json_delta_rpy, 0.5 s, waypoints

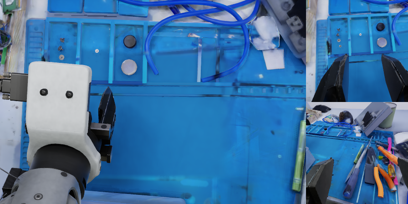R 168 -209 134, 92 27 -28, 26 -96 -4, 80. L 365 83 65, 63 -4 -78, -6 -100 0, 39. Camera 352 4 497, 1 2 -100, 3 -100 -2

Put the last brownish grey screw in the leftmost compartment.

{"done": true}
